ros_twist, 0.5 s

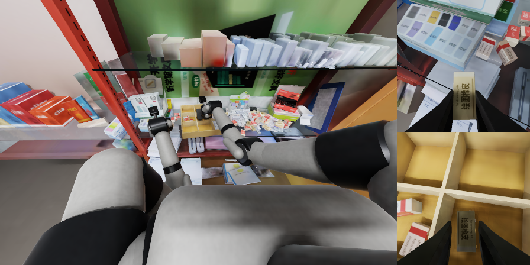R 694 53 40, 62 32 -72, 32 -94 -14, 30. L 523 287 82, 66 30 -69, 41 -91 0, 23. Base. Camera 63 60 532, 69 0 -72, 0 -100 0

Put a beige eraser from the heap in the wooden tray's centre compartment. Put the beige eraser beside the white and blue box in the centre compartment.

right_twist: {linear: {x: -0.008, y: -0.021, z: 0.128}, angular: {x: 0.01, y: -0.03, z: 0.00}}
right_gripper: {position: 0.030}
left_twist: {linear: {x: 0.072, y: -0.113, z: 0.008}, angular: {x: -0.12, y: 0.11, z: -0.32}}
left_gripper: {position: 0.017}
cmd_vel: {linear: {x: 0.000, y: 0.000}, angular: {z: 0.002}}
